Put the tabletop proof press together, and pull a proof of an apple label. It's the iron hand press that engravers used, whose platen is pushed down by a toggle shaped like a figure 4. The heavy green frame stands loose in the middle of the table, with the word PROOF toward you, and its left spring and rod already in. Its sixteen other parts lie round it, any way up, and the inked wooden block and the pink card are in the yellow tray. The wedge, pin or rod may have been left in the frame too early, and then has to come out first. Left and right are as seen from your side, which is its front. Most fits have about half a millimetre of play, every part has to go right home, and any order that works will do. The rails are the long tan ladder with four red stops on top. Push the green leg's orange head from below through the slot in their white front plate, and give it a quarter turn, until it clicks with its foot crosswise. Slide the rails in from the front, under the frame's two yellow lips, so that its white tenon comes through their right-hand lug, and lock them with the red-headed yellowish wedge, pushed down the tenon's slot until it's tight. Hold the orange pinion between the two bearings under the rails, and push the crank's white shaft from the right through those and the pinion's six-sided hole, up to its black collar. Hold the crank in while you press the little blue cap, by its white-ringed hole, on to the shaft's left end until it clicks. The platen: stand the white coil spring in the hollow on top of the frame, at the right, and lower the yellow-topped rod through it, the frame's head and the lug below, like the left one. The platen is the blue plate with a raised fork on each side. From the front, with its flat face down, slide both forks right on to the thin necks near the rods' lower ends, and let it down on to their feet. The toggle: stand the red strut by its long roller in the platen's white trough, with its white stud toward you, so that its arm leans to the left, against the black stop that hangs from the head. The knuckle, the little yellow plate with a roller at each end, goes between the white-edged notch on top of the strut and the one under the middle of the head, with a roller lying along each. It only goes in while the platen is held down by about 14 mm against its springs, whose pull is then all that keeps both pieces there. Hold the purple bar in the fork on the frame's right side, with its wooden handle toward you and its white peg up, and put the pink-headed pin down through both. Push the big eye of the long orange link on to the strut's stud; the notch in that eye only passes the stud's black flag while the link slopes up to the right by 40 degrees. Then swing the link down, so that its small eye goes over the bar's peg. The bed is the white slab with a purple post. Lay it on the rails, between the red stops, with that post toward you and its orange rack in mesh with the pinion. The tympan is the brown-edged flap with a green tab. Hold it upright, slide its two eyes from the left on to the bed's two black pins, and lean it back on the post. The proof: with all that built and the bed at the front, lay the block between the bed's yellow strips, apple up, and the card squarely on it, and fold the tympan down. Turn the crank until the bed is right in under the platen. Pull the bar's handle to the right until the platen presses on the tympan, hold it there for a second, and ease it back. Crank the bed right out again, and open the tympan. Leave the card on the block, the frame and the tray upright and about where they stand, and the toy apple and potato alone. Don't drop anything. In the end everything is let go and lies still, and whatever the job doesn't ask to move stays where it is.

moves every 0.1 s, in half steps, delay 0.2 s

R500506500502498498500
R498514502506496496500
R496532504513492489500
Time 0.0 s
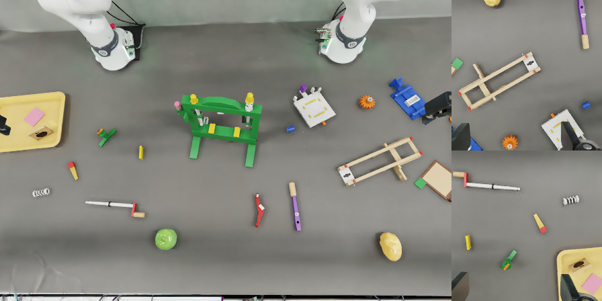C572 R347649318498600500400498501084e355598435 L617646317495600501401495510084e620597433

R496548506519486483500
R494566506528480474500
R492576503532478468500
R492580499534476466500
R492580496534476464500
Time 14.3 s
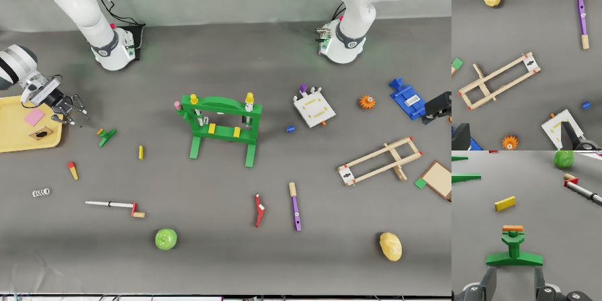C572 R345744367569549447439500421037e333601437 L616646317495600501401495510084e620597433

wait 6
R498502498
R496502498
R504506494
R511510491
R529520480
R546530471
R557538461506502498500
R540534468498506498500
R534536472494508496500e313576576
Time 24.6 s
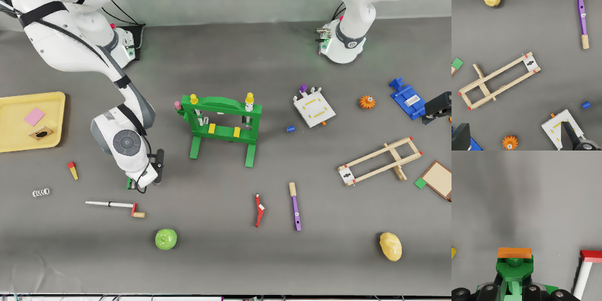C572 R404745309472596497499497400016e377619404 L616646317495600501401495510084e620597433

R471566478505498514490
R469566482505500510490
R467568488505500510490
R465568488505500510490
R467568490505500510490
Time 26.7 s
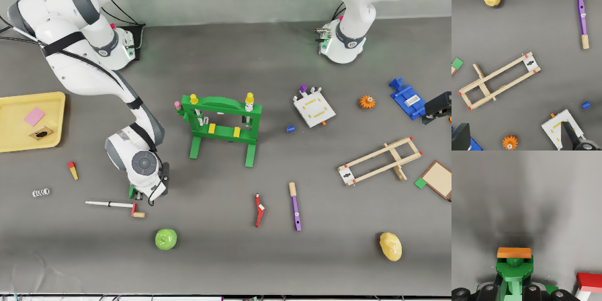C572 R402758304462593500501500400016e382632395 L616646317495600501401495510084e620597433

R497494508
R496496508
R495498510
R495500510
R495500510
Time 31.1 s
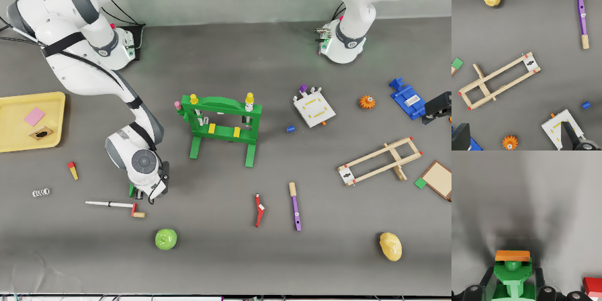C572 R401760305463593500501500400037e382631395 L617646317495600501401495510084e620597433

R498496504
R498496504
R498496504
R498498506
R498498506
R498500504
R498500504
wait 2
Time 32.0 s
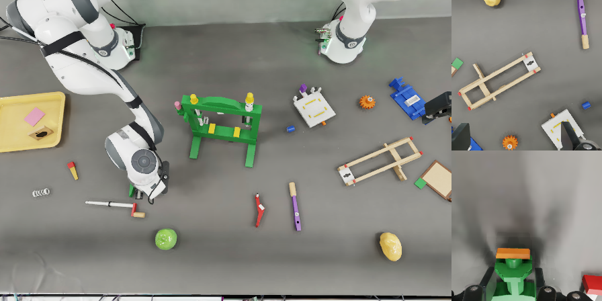C572 R401759305463593500501501400037e382631396 L617646317495600501401495510084e620597434

R502494502 L500506500500496498500
R504488502 L498514500498492498500
R512470503 L496532498496482494500
R518456501 L494550496495472492500
R522442499500500496500 L492568497491460485500
R522434497501500492500 L490580503489454483500
R512440499501500480500 L487584509489450481500
R502452500502500470500 L489584515487450481500
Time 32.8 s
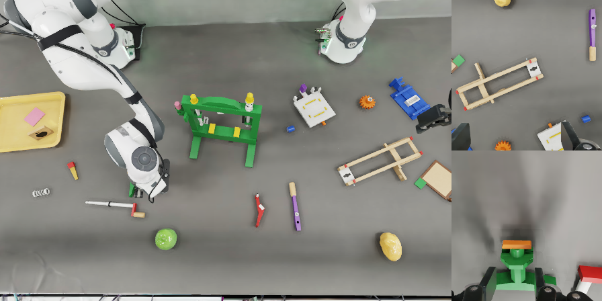C572 R403753305463593500501500400037e381628397 L616654314498600498400498495085e619596434

R488470507505500458500 L491582515487450481500
R477482509503500448500 L493580516487448481500
R471490510504498444500 L495578514487448481500
R469490512502498442500 L495578512487448481500
R473488512502498442500 L494578508485450481500
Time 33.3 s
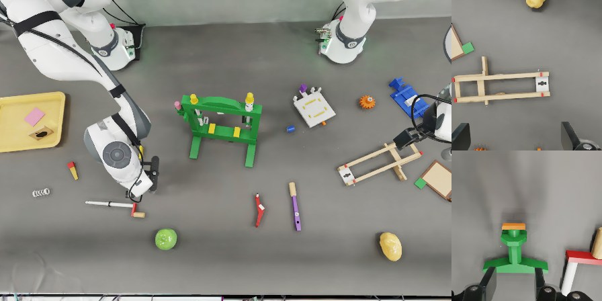C572 R402745304480598500501500400037e373621401 L613670313510599494407507463085e618596437

R475486510500500442500 L494580506485450481500
R478484507498500444500 L492582501485450481500
R478484503498500444500 L492586497487448481500
R480484501497500450500 L492588494487448481500
R482486497497502454500 L493588490487448481500
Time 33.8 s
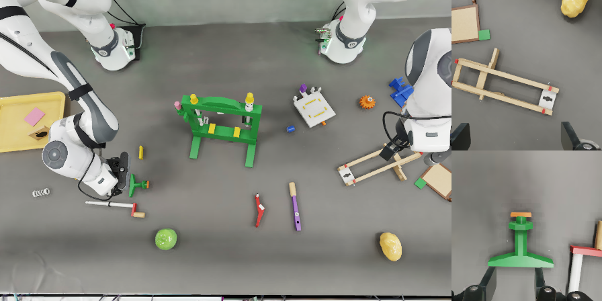C572 R395743305514599502501502400037e357616404 L612685315524597493426513435085e616596435

R490488493494502464500 L491588487487450481500
R499492492496502472500 L491586487487450483500
R507496490495502482500 L491586487487450483500
R513498491497502486500 L491582485485450481500
R515500489497502490500 L493580484485450481500
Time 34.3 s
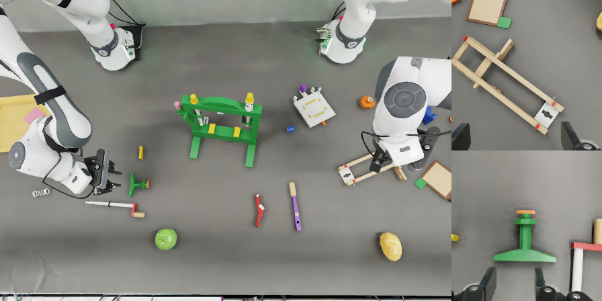C572 R390740306535594502502502400037e347615405 L610702315536593497453516413085e613599427

R513500489497502490500 L491580481485450481500
R511502489497502490500 L493580482487448481500
R509502489497504490500 L497580482489448479500
R505502488497504492500 L499580482489448477500
R501504490496502496500 L499578482489448477500
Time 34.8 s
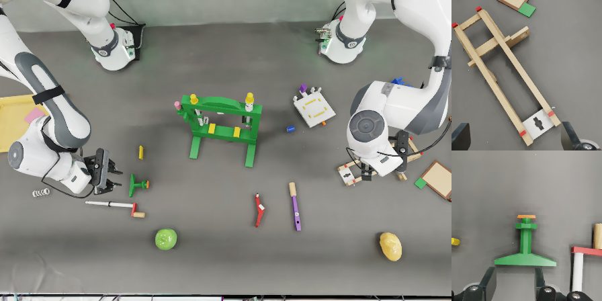C572 R391740306537593502502501400037e347615405 L608718315544590503485511402085e609605416

R501506492 L501552484491464481500
R500506496 L503546484493466482500
R502504496 L505538486493468484500
L505536488493468484500
L503526490495476488500
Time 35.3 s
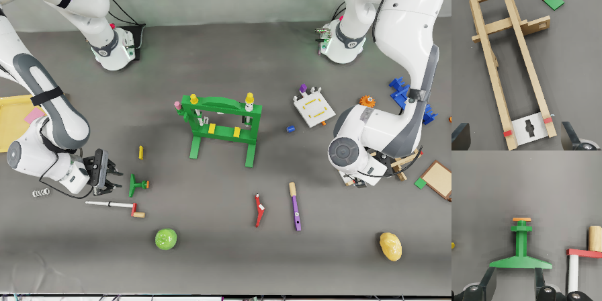C572 R391740305540592500501499400037e346616405 L606732313550586512512507401085e604614406

L500524494497478488500
L498522496497480490500
L498520498497480492500
L498518498499482492500
L498518500498482494500
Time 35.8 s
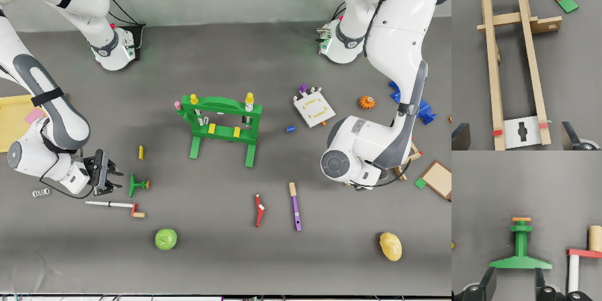C572 R391741305540592500501499400037e346616405 L607738312553583516525502403085e602620401

L498512500500486494500
L496514502498484496500
L494514504498484496500
L494512504500486496500
L496508506500488496500
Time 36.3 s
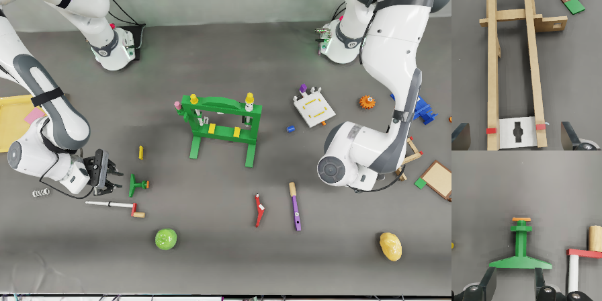C572 R391741305540592500501499400037e346616405 L607741311554582518532500405085e600623398

L496504504502490498500
L496500506502492498500
L496498506502492498500
L496498506502494498500
L496500504
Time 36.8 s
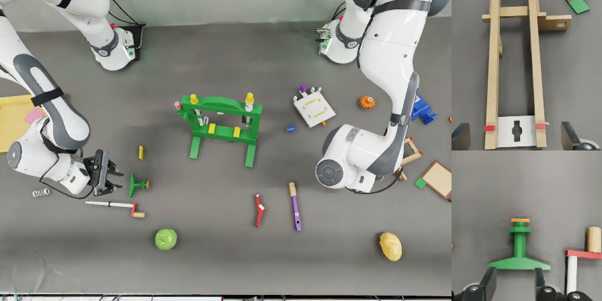C572 R392740305540592500501499400037e347616405 L606743311555581519535499406085e600625397

hold
hold
hold
hold
hold
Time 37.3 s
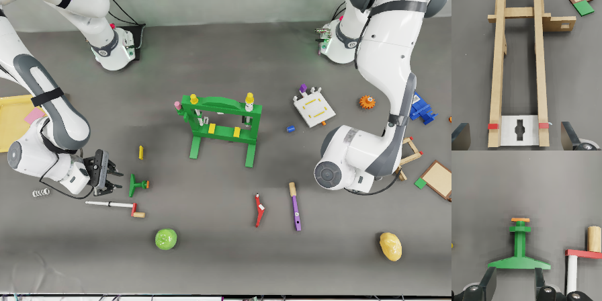C572 R391740305539592500501499400037e347616405 L606743312555581521537499407085e598626397

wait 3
L506504504
L514510507
L529528514
L543546519498500500500
L553560523
L553564521
L547556519496504500500
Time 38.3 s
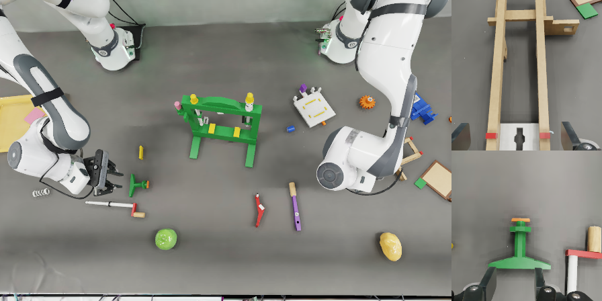C572 R391740305539592500501499400037e347616405 L609745313556580523538500408085e599626396

L533538512494506500500
L526528506494506500500
L524522504494506498500
L524520502494508498500
L524520502494508498500
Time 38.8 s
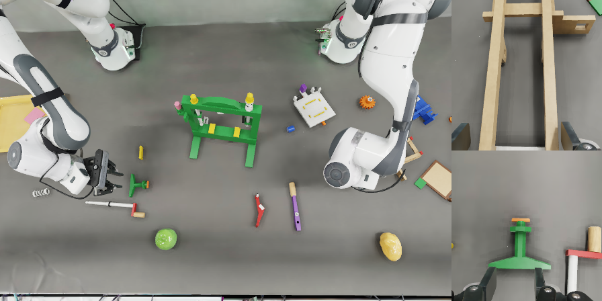C572 R391740305539592500501499400037e347616405 L616754317555580524539500408085e600627395

L524522500494508498500
L522522499494506498500
L522520499494506500500
L520518497496508500500
L518516497496508500500
